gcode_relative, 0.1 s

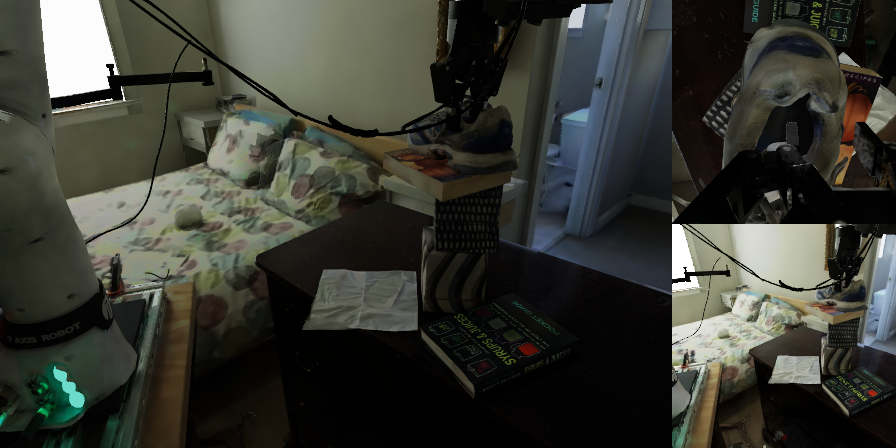R 619 51 367, -2 3 -100, -95 -32 1, 46. Camera 267 -551 525, 20 88 -44, 97 -25 -6

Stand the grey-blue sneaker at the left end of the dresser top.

G91 G1 X0.2 Y0.3 Z-0.3 A0.0 B0.0 C0.0 S41.6
